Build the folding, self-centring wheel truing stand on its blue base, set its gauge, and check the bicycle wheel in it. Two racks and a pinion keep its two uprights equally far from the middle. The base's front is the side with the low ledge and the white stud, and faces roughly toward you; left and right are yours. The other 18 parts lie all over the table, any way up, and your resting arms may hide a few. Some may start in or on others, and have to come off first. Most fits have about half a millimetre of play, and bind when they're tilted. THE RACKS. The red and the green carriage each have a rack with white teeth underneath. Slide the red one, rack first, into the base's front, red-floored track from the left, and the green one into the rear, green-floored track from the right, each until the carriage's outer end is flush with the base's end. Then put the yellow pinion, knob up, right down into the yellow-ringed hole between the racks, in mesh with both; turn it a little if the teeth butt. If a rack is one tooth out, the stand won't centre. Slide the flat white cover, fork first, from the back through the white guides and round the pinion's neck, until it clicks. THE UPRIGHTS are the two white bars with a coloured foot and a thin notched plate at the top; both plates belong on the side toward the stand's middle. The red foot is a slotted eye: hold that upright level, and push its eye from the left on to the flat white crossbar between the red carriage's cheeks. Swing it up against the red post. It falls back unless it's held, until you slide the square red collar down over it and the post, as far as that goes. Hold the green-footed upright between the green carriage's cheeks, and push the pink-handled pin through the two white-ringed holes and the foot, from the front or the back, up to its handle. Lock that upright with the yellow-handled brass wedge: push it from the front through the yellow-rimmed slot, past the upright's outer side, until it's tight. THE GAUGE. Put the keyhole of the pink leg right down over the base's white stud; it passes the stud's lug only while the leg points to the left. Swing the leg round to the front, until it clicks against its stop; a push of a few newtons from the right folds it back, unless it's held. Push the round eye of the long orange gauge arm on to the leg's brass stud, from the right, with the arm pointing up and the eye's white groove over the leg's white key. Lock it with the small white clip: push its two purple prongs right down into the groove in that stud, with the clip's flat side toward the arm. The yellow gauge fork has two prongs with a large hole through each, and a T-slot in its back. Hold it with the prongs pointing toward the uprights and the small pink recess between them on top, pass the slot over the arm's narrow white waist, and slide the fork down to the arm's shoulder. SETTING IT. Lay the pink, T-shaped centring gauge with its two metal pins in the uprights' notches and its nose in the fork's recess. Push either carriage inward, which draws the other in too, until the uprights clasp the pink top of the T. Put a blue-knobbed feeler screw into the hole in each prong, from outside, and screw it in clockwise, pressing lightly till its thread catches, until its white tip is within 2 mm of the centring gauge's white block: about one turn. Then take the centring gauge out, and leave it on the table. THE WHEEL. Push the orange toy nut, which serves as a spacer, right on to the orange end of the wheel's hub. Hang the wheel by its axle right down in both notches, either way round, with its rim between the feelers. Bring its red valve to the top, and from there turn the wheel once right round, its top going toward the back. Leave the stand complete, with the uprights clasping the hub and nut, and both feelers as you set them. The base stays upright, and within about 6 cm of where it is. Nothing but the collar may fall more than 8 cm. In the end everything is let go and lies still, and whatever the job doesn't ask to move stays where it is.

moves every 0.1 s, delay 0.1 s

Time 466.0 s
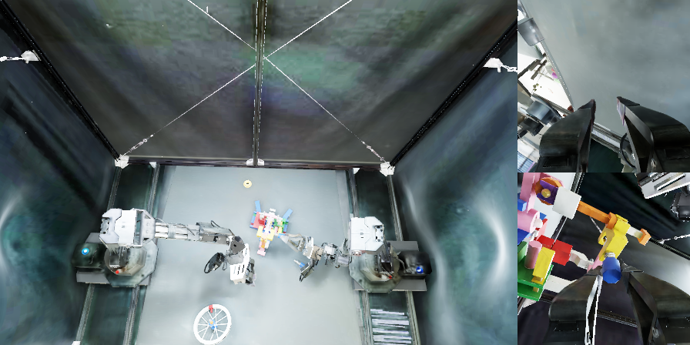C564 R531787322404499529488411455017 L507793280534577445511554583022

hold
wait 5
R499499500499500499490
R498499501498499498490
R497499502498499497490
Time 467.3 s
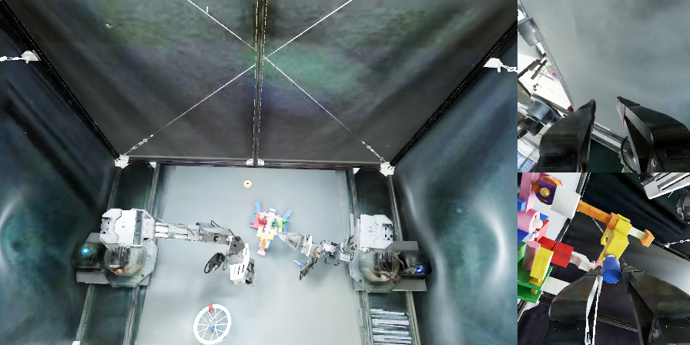C564 R530787323404503528485411457017 L507793280534577445511554583022

hold
hold
R501500500502498500490
R501500500503496500490
R501500501489497504490
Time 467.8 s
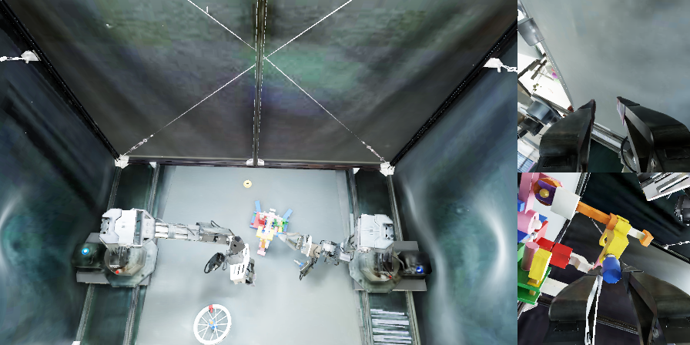C564 R529786322403502526486412455017 L507793280534577445511554583022

R501502501475499507490
R501503499458500510490
R501503500447501512490
R501502499442501513490
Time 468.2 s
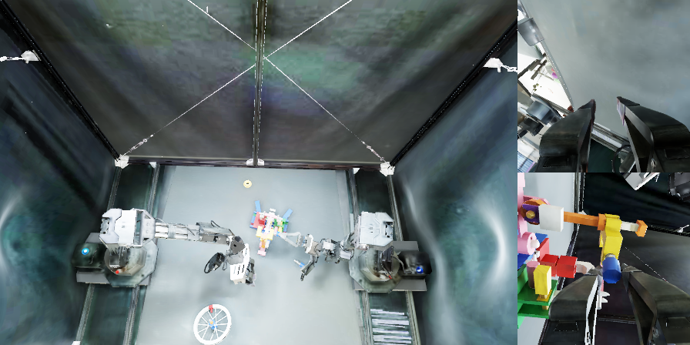C564 R529787323403501524499400500017 L507793280534577445511554583022

R501501500441502514490
R501501500441502514490
R501501500441502514490
R501501500441501513490
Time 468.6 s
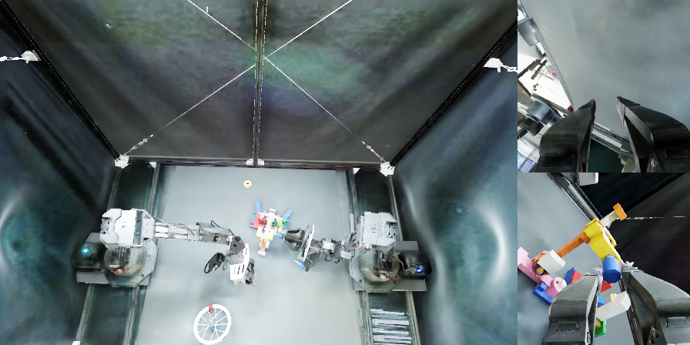C564 R529787322403501525517429568017 L507793280534577445511554583022

R502501500441501514490
R502501501441502514490
R501501500441502514490
R502502500441501513490
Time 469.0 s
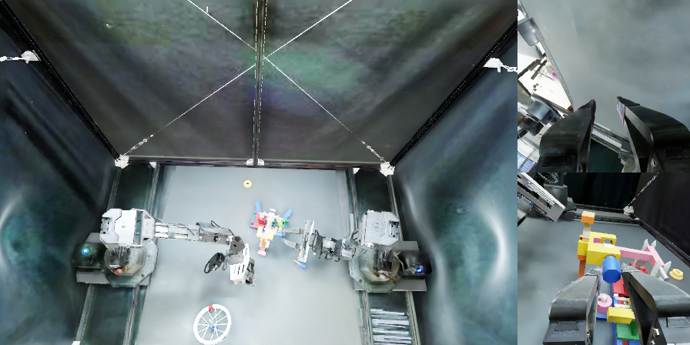C564 R529787323403501525525500597017 L507793280534577445511554583022

R502501500442501513490
R502502500442501513490
R501501500442501514490
R501502500442502514490
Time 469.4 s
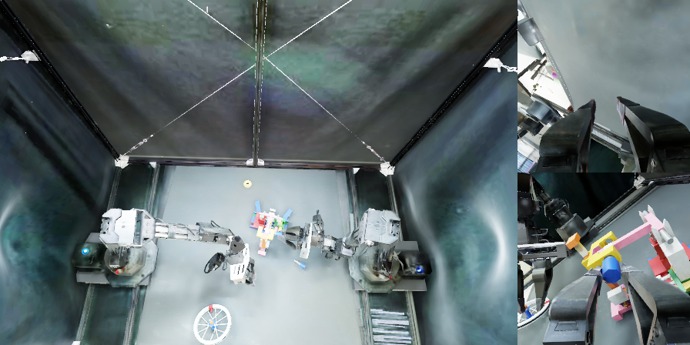C564 R529786322403502525520563575017 L507793280534577445511554583022

R501503501442502513490
R501503501442502513490
R500503501442502513490
R500503501449501512490
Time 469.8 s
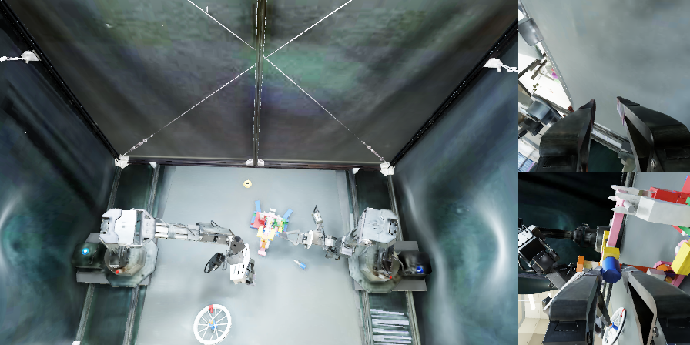C564 R529786322403503525503600499017 L507793280534577445511554583022

R500502501455501511490
R500502500474501506490
R499503500491500502490
R500503500
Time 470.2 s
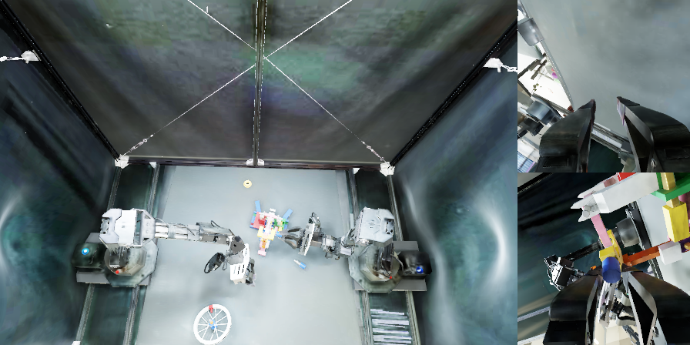C564 R529786323403503525493592461017 L507793280534577445511554583022

R500502500
hold
R501503500
hold
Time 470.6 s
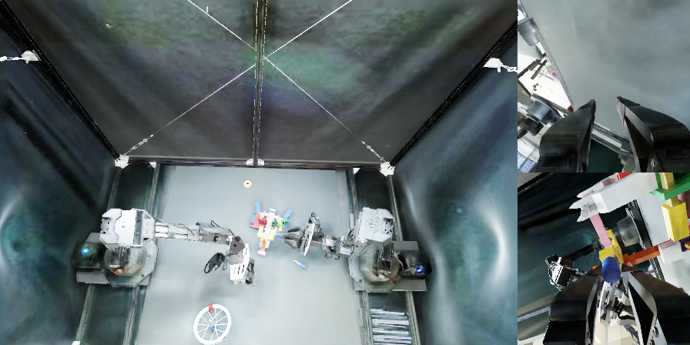C564 R529786323403502524493592461017 L507793280534577445511554583022

hold
hold
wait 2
R499500500500500500514
R500500501500501500514
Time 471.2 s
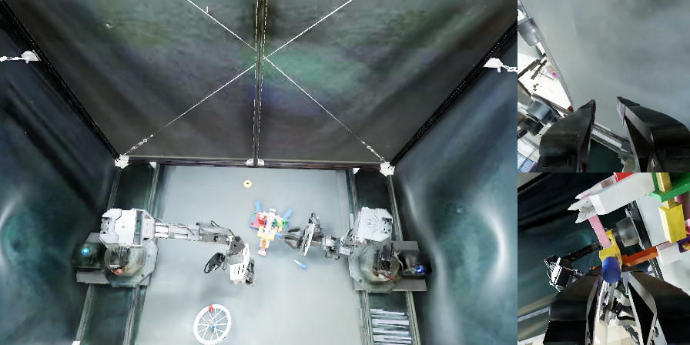C564 R529787323403503524493592461018 L507793280534577445511554583022

R500500500500501500512
hold
hold
R500500498
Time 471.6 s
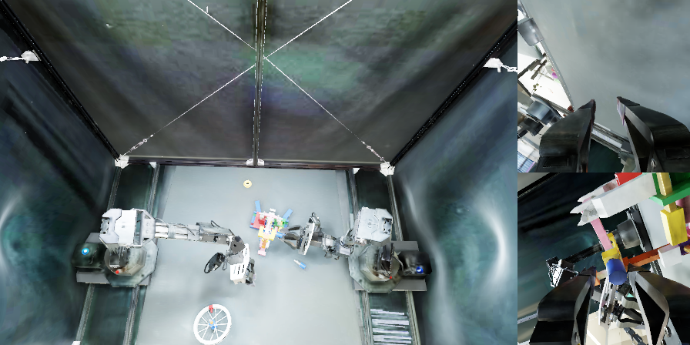C564 R529787323403503525492592461029 L507793280534577445511554583022

hold
R499500499522499495500
R498500499544499490500
R498500500557500487500
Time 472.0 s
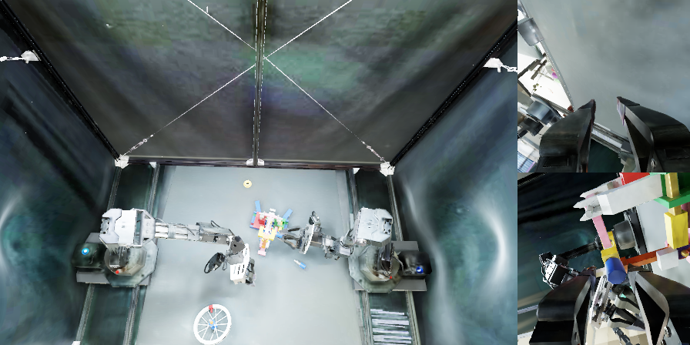C564 R529787323403502525499599486029 L507793280534577445511554583022

R498499500559500487500
R497498500559500486500
R497496501559500487500
R497496501559500487500
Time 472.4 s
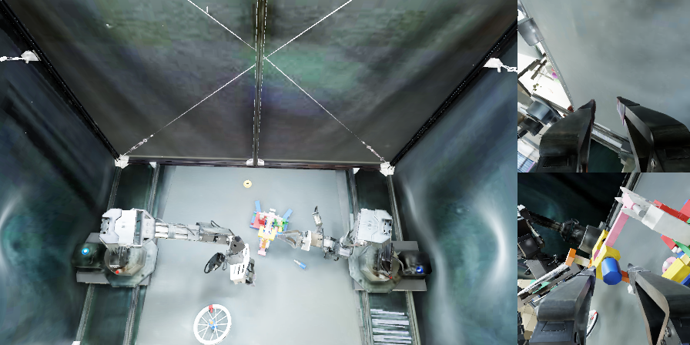C564 R529788323404502527518579559029 L507793280534577445511554583022

R497496500559500487500
R497496501536501492500
R498496500514500498500
R498495501
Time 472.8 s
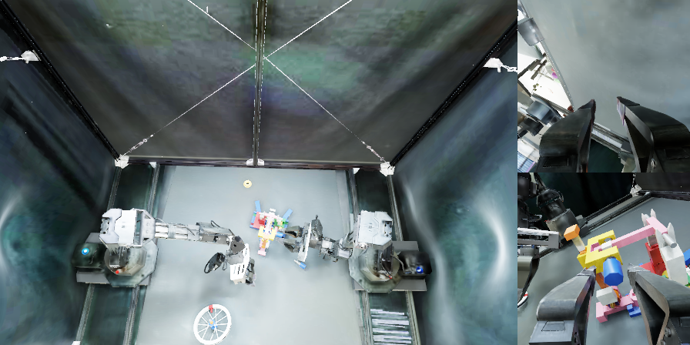C564 R528788322404501527525537589029 L507793280534577445511554583022

R499495502
R499496501
R499495502
R499496502
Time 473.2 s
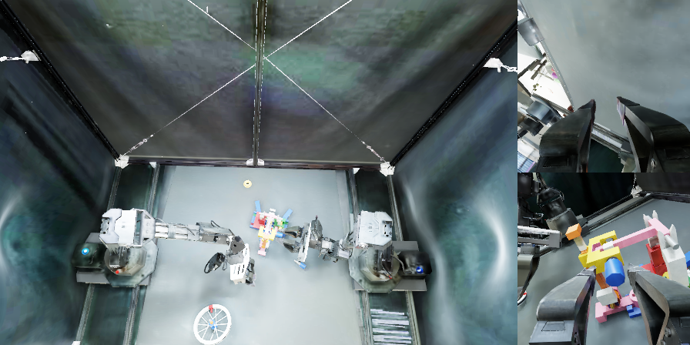C564 R528788322404500527525537590029 L507793280534577445511554583022

R500497502
hold
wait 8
R500502500500500503500
R501503501500500506500
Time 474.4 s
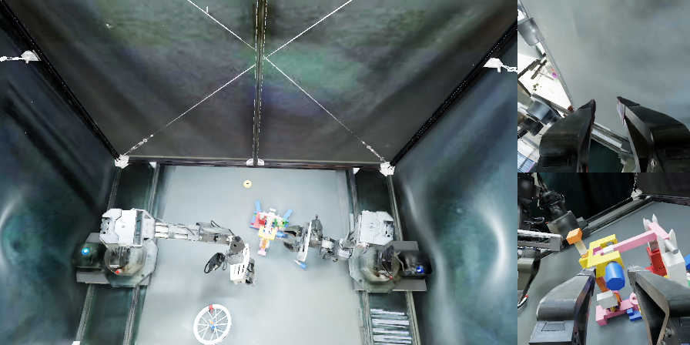C564 R528787323404498527524537589029 L507793280534577445511554583022

R500504501500500504470
R501504501500500502470
R500503500500500500483
R500503500500500500484
